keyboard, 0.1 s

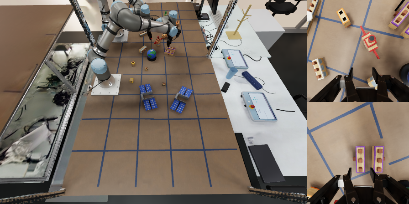R 165 925 1241, 0 100 0, -39 0 -92, 55. L -48 892 1318, 11 99 13, 31 9 -95, 55. Camera 991, -1 87 49, 100 1 0

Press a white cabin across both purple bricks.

R> x1 L> a8 f4 s12 q3 l1
